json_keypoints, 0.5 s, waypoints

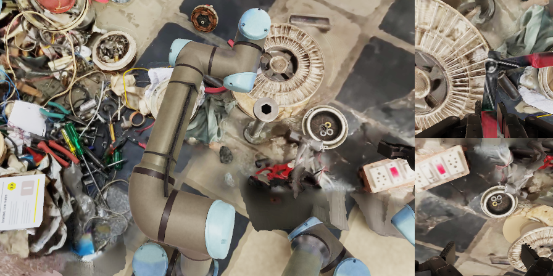R 372 -361 412, 47 1 -88, 0 100 1, 87. L 659 57 268, 16 6 -99, -33 94 0, 23. Camera 155 101 1280, 23 5 -97, 7 -100 -4
{"right": {"points": [315.9, -362.4, 517.9, 371.7, -414.6, 411.1, 372.2, -307.7, 412.5]}, "left": {"points": [639.2, 50.3, 386.2, 651.5, 77.7, 268.1, 665.7, 36.9, 268.0]}}

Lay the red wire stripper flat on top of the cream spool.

{"right": {"points": [315.9, -362.4, 517.9, 371.7, -414.9, 411.1, 372.2, -307.4, 412.6]}, "left": {"points": [634.0, -137.5, 378.2, 655.8, -127.2, 260.0, 653.5, -151.8, 260.0]}}
